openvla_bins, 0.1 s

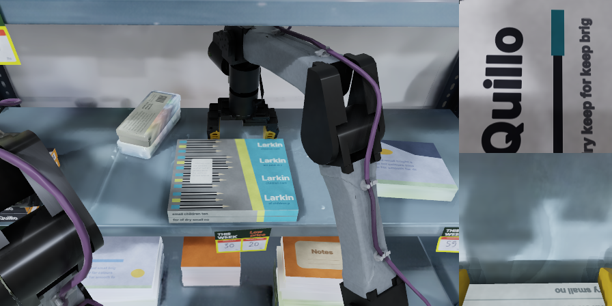R 27 -33 795, -1 70 72, 100 -1 2, 93. L -385 78 658, -3 35 94, 100 -1 4, 72. Camera 510, 1 -76 -65

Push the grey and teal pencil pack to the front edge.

128 128 128 128 128 128 255 128 128 128 128 128 128 86
